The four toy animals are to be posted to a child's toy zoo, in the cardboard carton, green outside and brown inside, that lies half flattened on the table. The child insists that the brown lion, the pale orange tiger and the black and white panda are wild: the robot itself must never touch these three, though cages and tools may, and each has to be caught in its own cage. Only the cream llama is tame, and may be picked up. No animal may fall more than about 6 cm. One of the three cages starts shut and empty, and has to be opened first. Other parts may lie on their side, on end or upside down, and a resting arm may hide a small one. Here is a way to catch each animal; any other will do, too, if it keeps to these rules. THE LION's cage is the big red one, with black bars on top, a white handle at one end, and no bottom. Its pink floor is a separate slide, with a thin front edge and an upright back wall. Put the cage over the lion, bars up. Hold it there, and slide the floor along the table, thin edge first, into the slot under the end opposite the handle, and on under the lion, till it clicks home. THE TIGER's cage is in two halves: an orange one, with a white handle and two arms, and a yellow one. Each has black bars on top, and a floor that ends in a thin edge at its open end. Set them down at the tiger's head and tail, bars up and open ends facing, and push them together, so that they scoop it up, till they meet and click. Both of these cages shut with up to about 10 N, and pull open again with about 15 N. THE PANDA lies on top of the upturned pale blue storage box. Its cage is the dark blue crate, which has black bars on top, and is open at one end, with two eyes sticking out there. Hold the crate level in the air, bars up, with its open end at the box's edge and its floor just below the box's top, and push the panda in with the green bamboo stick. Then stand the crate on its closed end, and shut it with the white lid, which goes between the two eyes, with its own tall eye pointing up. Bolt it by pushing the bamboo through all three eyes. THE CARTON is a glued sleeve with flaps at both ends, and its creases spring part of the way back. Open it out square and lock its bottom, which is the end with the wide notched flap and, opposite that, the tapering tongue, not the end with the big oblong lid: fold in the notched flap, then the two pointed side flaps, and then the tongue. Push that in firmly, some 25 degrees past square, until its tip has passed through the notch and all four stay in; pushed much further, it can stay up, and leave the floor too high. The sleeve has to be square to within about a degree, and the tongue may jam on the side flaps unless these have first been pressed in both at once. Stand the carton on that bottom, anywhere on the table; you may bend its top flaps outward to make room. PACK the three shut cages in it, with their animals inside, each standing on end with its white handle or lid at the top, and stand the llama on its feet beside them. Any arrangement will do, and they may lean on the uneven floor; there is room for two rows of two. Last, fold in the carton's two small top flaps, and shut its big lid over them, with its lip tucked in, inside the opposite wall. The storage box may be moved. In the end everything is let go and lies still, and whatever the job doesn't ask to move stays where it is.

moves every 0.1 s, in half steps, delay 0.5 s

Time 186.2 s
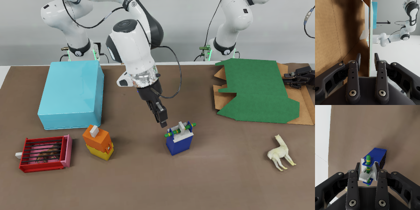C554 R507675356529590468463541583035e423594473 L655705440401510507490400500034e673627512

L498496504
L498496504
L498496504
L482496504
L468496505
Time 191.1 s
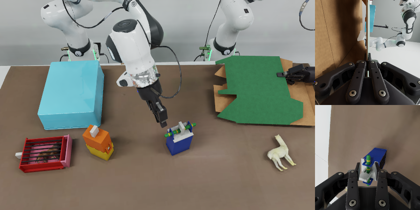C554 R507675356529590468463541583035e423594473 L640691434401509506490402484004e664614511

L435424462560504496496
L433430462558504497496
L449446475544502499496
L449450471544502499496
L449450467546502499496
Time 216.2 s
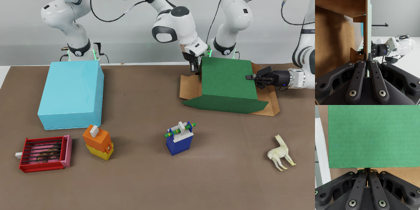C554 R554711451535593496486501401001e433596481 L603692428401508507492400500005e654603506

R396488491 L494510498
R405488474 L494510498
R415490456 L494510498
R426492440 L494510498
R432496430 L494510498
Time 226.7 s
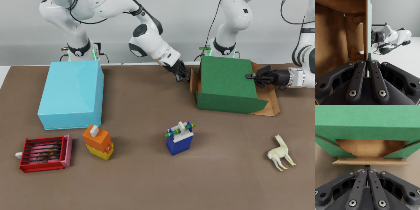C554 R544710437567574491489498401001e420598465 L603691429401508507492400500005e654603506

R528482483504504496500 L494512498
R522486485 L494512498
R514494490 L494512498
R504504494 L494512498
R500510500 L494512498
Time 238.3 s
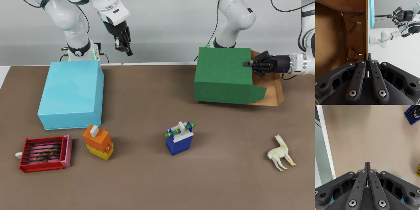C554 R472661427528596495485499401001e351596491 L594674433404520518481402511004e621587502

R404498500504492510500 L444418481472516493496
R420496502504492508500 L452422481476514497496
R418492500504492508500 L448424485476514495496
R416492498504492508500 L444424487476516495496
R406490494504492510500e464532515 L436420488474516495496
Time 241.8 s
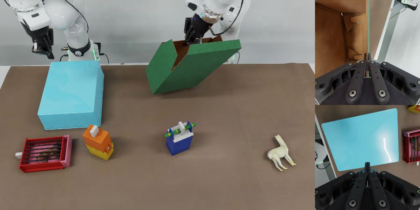C554 R403654414501600500489500401001e334609508 L527657440473594520472473592004e533623537

L414508492482522492496
L408512494482524490496
L410512496482524490496
L414510496484524492496
L426516500488518496496e494526510
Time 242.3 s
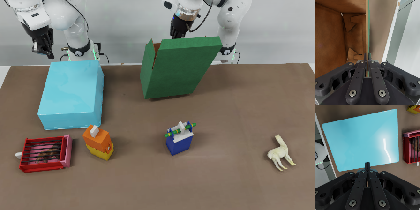C554 R403654414501600500489500401001e333610508 L517661438485598511480486597004e531630542

L440518502494514500496e498516508
L448518507498510504496
L456506511502508508496
L460504511504506510496
L462502513504506512496
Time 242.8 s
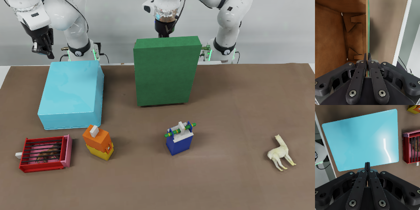C554 R403654414501600500489500401001e333610508 L507667436498600499491501600004e528637544

L464504513504506512496
L466508515504506512496e506492508
L466510515504504512496e508492510
L465514519504504512496
L465514521506504512496
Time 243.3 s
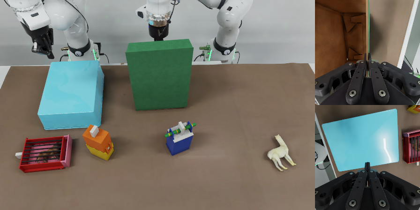C554 R403654414501600500489500401001e333610508 L505672435502600497494503600004e528640546

L463514521508504512496
L463512519508504510496
L463512519508504510496
L461512519508504510496
L461512519508504510496
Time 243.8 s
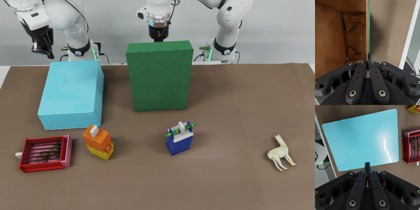C554 R403654414501600500489500401001e334610508 L505673434501600495494505600004e528640547

L461512519508504510496
L461512519508504510496
L461512519508504510496
L461512519508504510496
L461512519508504510496
L461512519508504510496
L461512519508504510496
L461512519508504510496
L500500500500500500496
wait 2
L494500506
L490498508
L490498508
L490498508
L488498508
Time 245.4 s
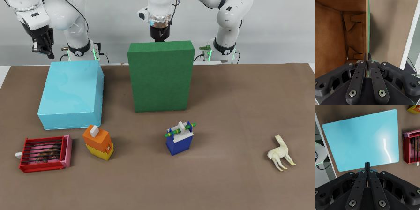C554 R403654414501600500489500401001e334610508 L506673433501600494494506600004e528640547

L490498508
L490498508
L490498506
L492500506
L492500504
L494498500
L494498498
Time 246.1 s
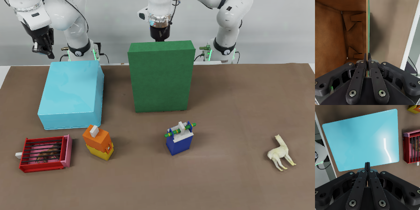C554 R403654414501600500489500401001e334609508 L506673433502600493494507600004e528641547

L494498496
L496496494
L498496494
L500496494
L500496496
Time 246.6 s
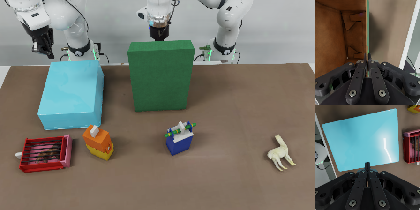C554 R403654414501600500488500401001e334609508 L505673435502600495495505600004e528641547

L500496498
hold
hold
hold
L498496500500500500532
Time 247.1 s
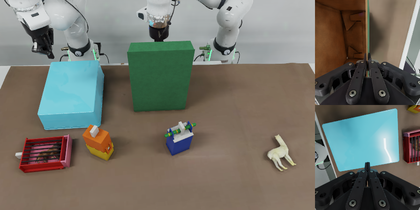C554 R403654414501600500488500401001e334609508 L505673434502600495495505600004e528641547

L498496500500500500532
L500498500500500500532
L500498500500500500520
L502502500500498500507
L502502502
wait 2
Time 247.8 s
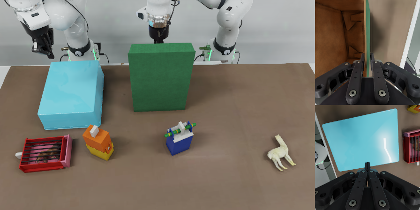C554 R403654414501600500488500401001e334609508 L505673434502600495495505600029e528641547

hold
hold
hold
hold
L502478504
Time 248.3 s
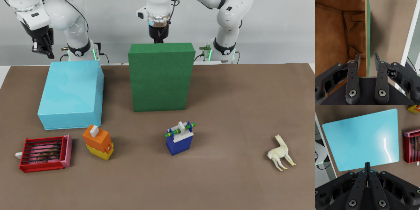C554 R403654414501600500488500401001e334609508 L505673434502600494494506600036e528641547

L502456504
L502432506
L500418508
L500412510
L500412508506502498500e515434474
R530496503496498496500 L510436498502500506500e514450488
R562492506494498492500 L518460490498500514500
R588490508492496490500 L530482485493498520500
R574498508492498494500 L526496489494500516500
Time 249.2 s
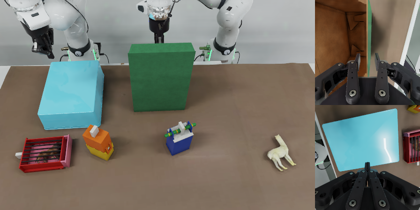C554 R403654414501600500488500401001e334609508 L505662434501600492494508599036e529637546

R578504510492500494500 L524504491489502520500
R584504512492500490500 L522506491487504522500
R596502514492500488500 L526506489483504526500
R574504514494500490500 L524506493485504520500
R576504514492500490500 L526506491483504520500
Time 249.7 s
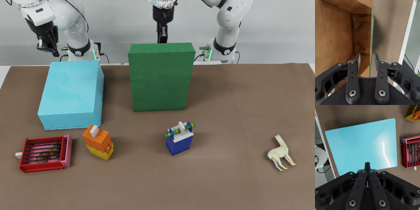C554 R413651415505600497491497400001e335608506 L508655432494599489490510599036e531632546

R582502514492500488500 L528506489481504522500
R596500514490498486500 L530504483477504523500
R574502514492500490500 L528506489482504518500
R578502514494500490500 L530506489480502515464
R582500514492500490500e503502466 L530504489478502517464e507532536
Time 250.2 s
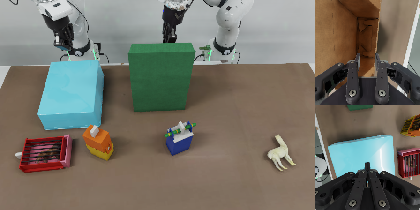C554 R427650416511599492492493401001e337606503 L512656429482597484487514598036e533632550

R596498514492498488500e507500462 L532502485475502519464e509532540
R576500514494500490500 L526504493480502515481
R578500512492500490500 L518502500484504510500
R580500510490500488500 L508500504488504504500
R592498508490500486500 L504498502488504502500
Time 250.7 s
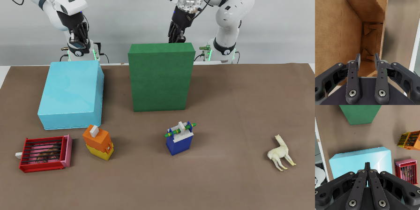C554 R439648417516598488493489401001e339605500 L516656426471593477484518597019e535632553

R570500510492500490500 L502498502490504500500
R574500512492500492500 L502498502490504500500e500520514
R580498510490500490500 L504500502492504498500e500518514
R594496510490500488500 L504500502494502498500
R572498510492500490500
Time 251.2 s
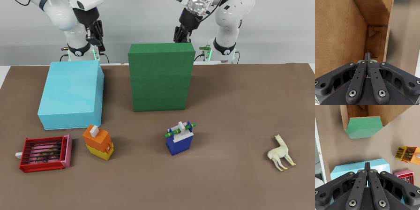C554 R455647418523596484493485401001e342602495 L519657425464589473482522596000e536633556

R574506510490500490500
R578508506490500488500
R582510506488500486500e521494469
R562512506492500490500e513500470
R548524503492500492500
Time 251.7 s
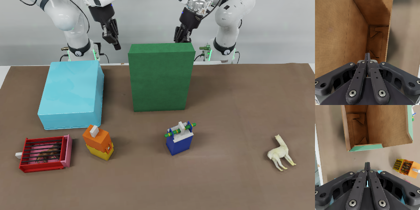C554 R469646420528594481494482402001e348599491 L520657425464588470483526595000e536635557

R538530501492500490500
R532534501492500490500
R528534503492500490500
R524530507492500492500
R524524507494500492500
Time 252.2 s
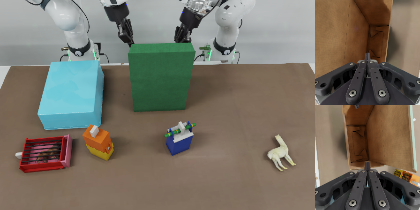C554 R481648421533592478494478403001e353596489 L520657425465588469483527595000e536636558

R522520507494500492500
R522518507494500492500
R522518507494500492500
R520516507494500494500
R518512506494500494500
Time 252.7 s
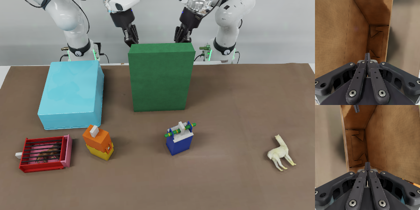C554 R485653420535590475494476403001e355595488 L520657425465588469483527595000e536636558

R514508506496500494500
R512504506496500494500
R510504508496500494500
R510502508496500494500
R510502508496500494500
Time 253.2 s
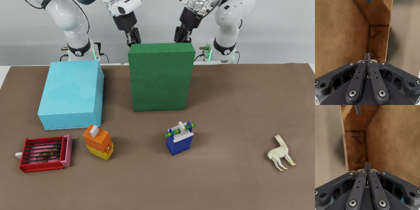C554 R488656420537589474494475403001e356594487 L520657425464588469483526595000e536635558

R508502510
R502500508
R498498508
R496496506
R496494506
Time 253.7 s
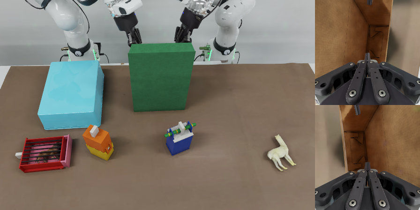C554 R489656420537589473493473404001e357594487 L520657425464588470483526595000e536635558

R496496504
R496498504
hold
hold
hold
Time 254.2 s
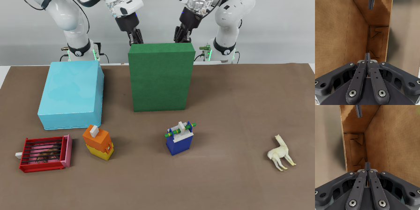C554 R489656421539588472493473404001e356595486 L519656425464588470484526595000e536635558

hold
hold
R482502496 L520502503
R466502495 L536502503
R450502495 L552502505
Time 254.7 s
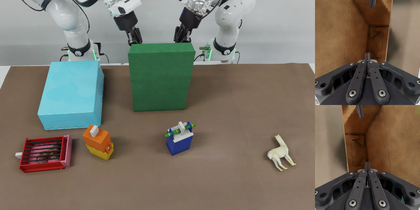C554 R489656422540588473493474404001e354596486 L519657425464588470484526595000e536635558

R438502496 L562502508
R432500498 L568502512
R430500502 L566504514
R430500504498496502500 L566504516
R430502506 L566506516500502504500
R436500506 L564506518
R440498506 L560506518
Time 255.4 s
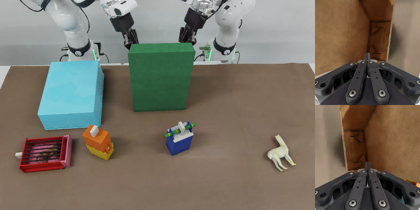C554 R483657420539588473492474404001e350598487 L527657424466589469483527595000e536634557

R448496505 L552504515
R452496503 L544502515
R458468503 L540476515e510480500
R460440501 L536448515e512468494
R462406501 L534414515
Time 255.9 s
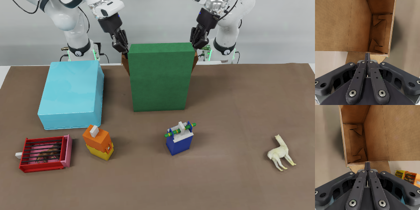C554 R473657420539588473492474404001e342604490 L537657424465588468483527595000e537632557

R464380499 L526388513502504504500
R476404501 L514410508504504504500
R486438504 L506444506504504504500
R496472508506496502500e506494498 L500478506506504502500
R500490510506496502500 L498496508506502502500
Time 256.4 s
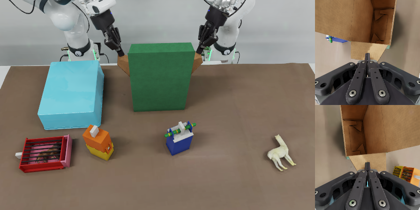C554 R466650420538588471492472404001e337608493 L545650426466588467482529594000e539629556

R502494508504496502500 L496500512
R504494504 L496500512
R504494502 L498498510
R502498500 L500498506
R502500498 L502496504
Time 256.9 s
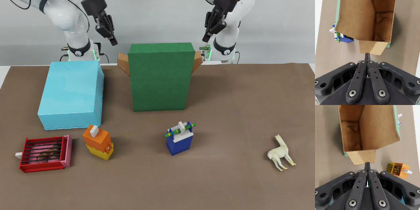C554 R463641419538588471492472404001e336609494 L547641425465588467483528594000e540624554

L502498502
R502502496
R502502496
R502502496
R502502496
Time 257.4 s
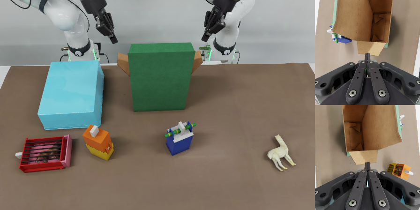C554 R464640421539588473494473404001e336609494 L547641426464588469484526595000e540623554

hold
hold
hold
hold
hold
hold
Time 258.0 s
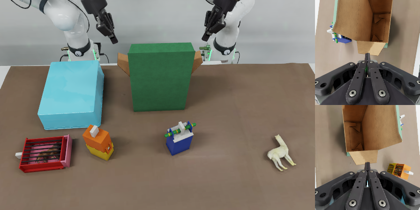C554 R464640420538588473494473404001e336609494 L547641426464588469484526595000e540623554

L502502492e498500496
L507504464496498508500e499484480
L518508424494496516500e499462454
L533516373487494528500e506434420
L552526327483492542500e519404386
L581536296479486553500e542376359
L614544281476478561500e570360340
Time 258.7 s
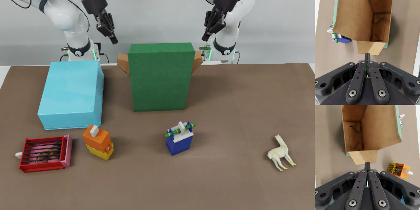C554 R464640420538588472494473404001e337608494 L548641425464588468482527595000e540621550

L646552280472468565500e602354331
L675560290470458567500e632358333
L699572313470446567500e662368342
L716584344472438563500e684386359
L719598378476432559500e699404379
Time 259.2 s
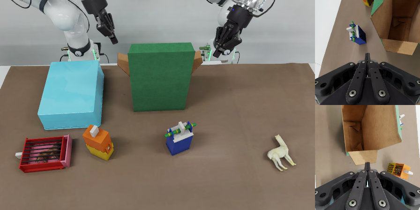C554 R464640420538588472494473404001e337608494 L559644398453576454467533588000e542612535

L710608413483430556500e705424401
L689612445489432552500e702442425
L661608470495436548500e689460447
L626598487499446540500e669474464
L588582494503458534500e641484480
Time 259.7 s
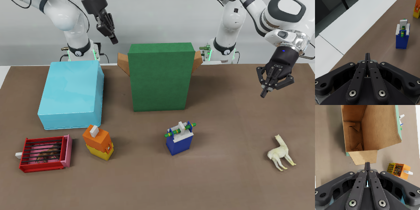C554 R464640420538588472494473404001e337608494 L604659365457545422423527558000e564592507

L548558495501472524500e604492489
L518532490500484516500e570496496
L498516488500492510500
L488510488500496506500
L486510490
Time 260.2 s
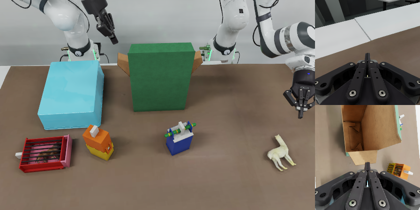C554 R464640420538588472494473404001e337608494 L633676362478535409404508526000e587585497

L486510490
L488510492
L488510492
L492506494
L498504496
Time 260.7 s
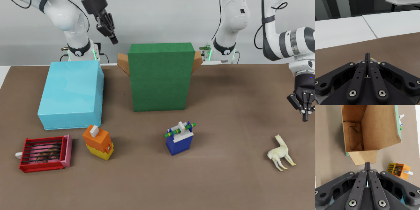C554 R464640420538588472494473404001e337608494 L636679362481534408402503521000e596584496

hold
hold
hold
hold
hold
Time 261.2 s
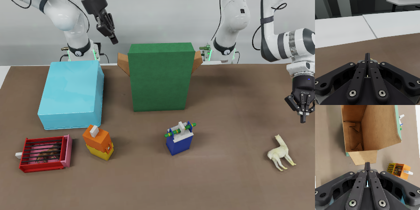C554 R464640420538588472494473404001e337608494 L635680361482534408402501519000e598584496

hold
L500528502502498498540
L500558500502498498540
L496586498500500500540
L494600492498502504540
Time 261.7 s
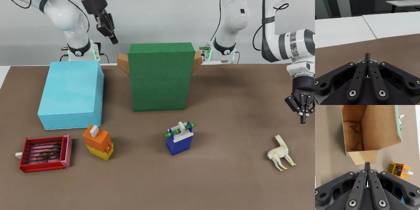C554 R464640420538588472494473404001e337608494 L635680361482533408402501520000e601584496

L496604486496504508540
L498608482496504510540e623548447
L496610482498502508535
L491604480498502502521
L487568480498504496509
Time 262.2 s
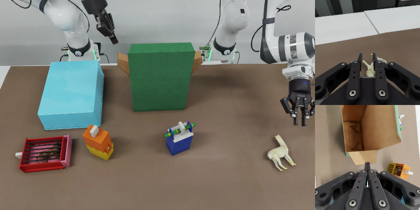C554 R464640420538588472494473404001e337608494 L635689362485536408402505518039e610586494

L487548478496504494500
L491538474494504494500
L501534476494502496500
L507532476494502498500
L517518476
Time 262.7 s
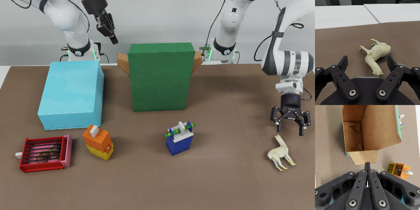C554 R464640420538588472494473404001e337608494 L635711361483536408402498518087e628593485

L527502477494502498500
L533492479494502498500
L533484481494504498500e492506488
L526484485494504500500e488504488
L518486486496506500500
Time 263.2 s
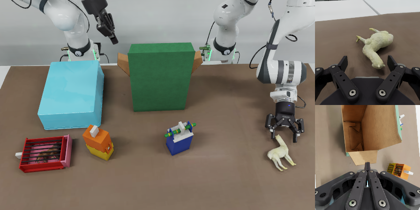C554 R464640420538588472494473404001e337608494 L635720359483536408402500518087e623596475

L508486486498508504500
L506486486498508506500
L510484486498506508500
L510486486498506508500
L506486488498506508500e488504490
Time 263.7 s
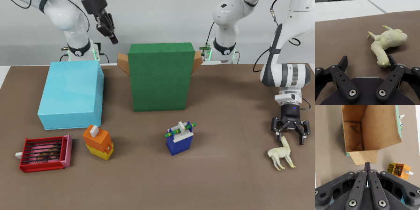C554 R464640420538588473494473404001e336608494 L643721358486536408401504516087e624598472

L502486488498506508500e486502490
L494486490498506508500
L486486490498506508500
L486486490498506510500
L488484492498506510500
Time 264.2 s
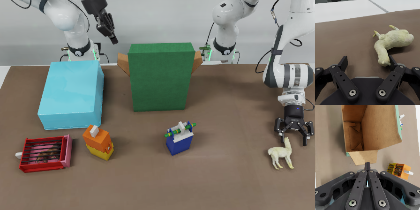C554 R464640420538588473494473404001e336608494 L646721357486536408401505517087e623599471

L492488494498504508500
L496492496
L496496498
L496498500
hold
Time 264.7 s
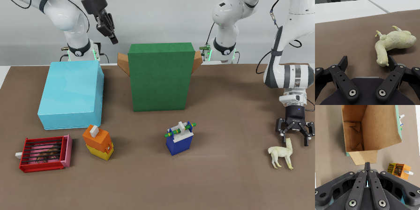C554 R464640420538588473494473404001e336608494 L646720356484535408402503518087e622599470

hold
hold
hold
R493510474502488504538 L488498504
R485522446504476508538 L476496505
